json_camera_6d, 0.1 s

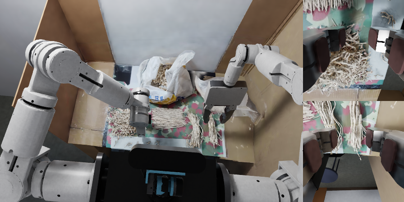R 314 94 1192, 1 58 81, 100 5 -5, 69. L -47 143 1260, -2 38 93, -7 92 -38, 57. Camera 1266, 2 -38 -93
{"right": {"position": [0.314, 0.094, 1.192], "rotation": [0.067, -0.812, 0.580, 0.998, 0.049, -0.046], "gripper": 0.069}, "left": {"position": [-0.047, 0.143, 1.260], "rotation": [0.997, 0.075, -0.013, -0.075, 0.924, -0.375], "gripper": 0.057}}

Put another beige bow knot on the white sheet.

{"right": {"position": [0.314, 0.094, 1.192], "rotation": [0.066, -0.811, 0.581, 0.998, 0.048, -0.047], "gripper": 0.070}, "left": {"position": [-0.047, 0.143, 1.260], "rotation": [0.997, 0.077, -0.014, -0.077, 0.924, -0.375], "gripper": 0.059}}
